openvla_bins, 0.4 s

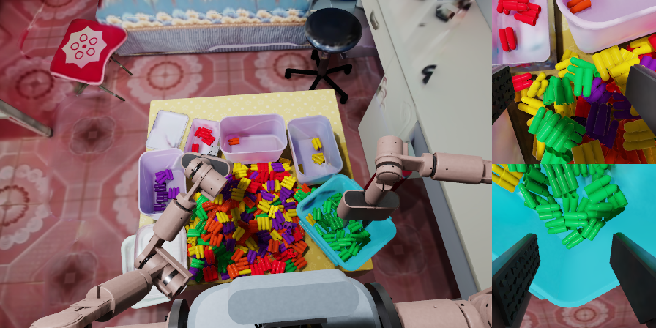R 342 186 1135, 1 50 87, 100 3 -3, 53. L -104 -5 1269, 11 -5 99, 97 23 -9, 82. Camera 1297, -1 -44 -90

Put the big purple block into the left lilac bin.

128 128 128 128 128 128 161 255 186 137 145 176 192 254
